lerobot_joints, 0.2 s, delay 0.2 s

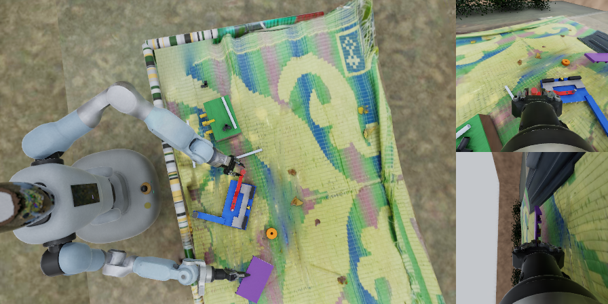R joints -53 72 49 91 105 0 28, 625 -530 81, 90 -32 -29, -27 8 -96, 4. L joints -41 -72 88 -71 -120 26 -16, 707 -42 116, 53 -37 -76, -55 -83 3, 39. Camera 634 -57 1429, 2 9 -100, 97 -22 0
{"right_j1.pos": -52.8, "right_j2.pos": 72.1, "right_j3.pos": 49.4, "right_j4.pos": 90.6, "right_j5.pos": 104.8, "right_j6.pos": 0.5, "right_j7.pos": 28.4, "right_grip.pos": 4, "left_j1.pos": -40.9, "left_j2.pos": -71.7, "left_j3.pos": 88.2, "left_j4.pos": -71.1, "left_j5.pos": -120.3, "left_j6.pos": 26.2, "left_j7.pos": -15.5, "left_grip.pos": 38}

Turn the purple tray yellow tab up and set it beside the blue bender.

{"right_j1.pos": -53.3, "right_j2.pos": 71.6, "right_j3.pos": 49.2, "right_j4.pos": 91.0, "right_j5.pos": 103.4, "right_j6.pos": -0.3, "right_j7.pos": 27.5, "right_grip.pos": 0, "left_j1.pos": -40.9, "left_j2.pos": -71.7, "left_j3.pos": 88.2, "left_j4.pos": -71.1, "left_j5.pos": -120.3, "left_j6.pos": 26.2, "left_j7.pos": -15.5, "left_grip.pos": 38}
